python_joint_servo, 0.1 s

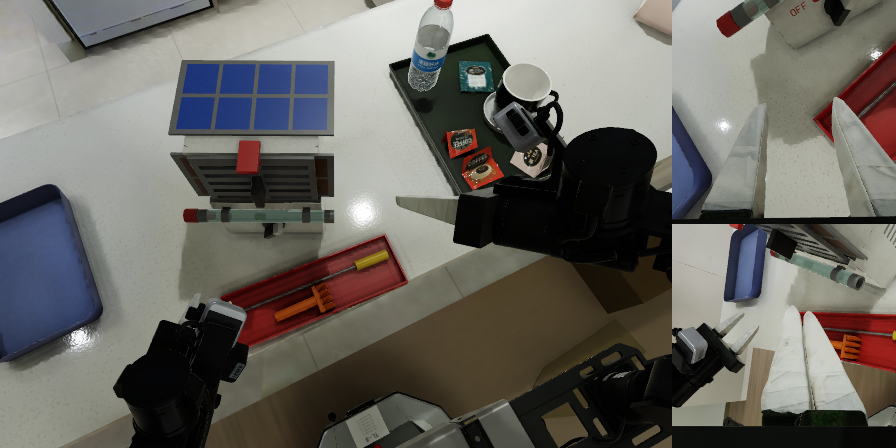R joints 32 84 -43 -15 5 45, 321 -113 291, 69 57 -46, 13 -71 -69, 0. L joints -32 104 -21 -54 8 27, 340 152 164, 78 -34 -52, -58 -70 -41, 36. Camera 174 48 717, 34 -16 -93, -42 -91 0
right.servo_j([0.565, 1.466, -0.745, -0.265, 0.095, 0.788])
right.gripper.move(0.000)
left.servo_j([-0.567, 1.813, -0.369, -0.939, 0.147, 0.463])
left.gripper.move(0.036)

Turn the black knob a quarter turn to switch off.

right.servo_j([0.583, 1.593, -0.853, -0.293, 0.129, 0.873])
left.servo_j([-0.589, 1.962, -0.456, -1.023, 0.166, 0.521])
